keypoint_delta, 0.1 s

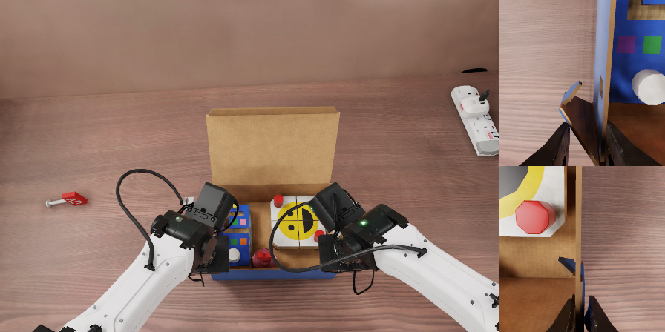R 166 811 239, 1 99 15, 100 -1 1, 5. L -99 806 235, -2 99 15, 100 1 3, 23. Camera 898, -1 87 49, 100 1 0

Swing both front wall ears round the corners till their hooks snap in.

R500500500505500500495500500 L506499501499500501508501504
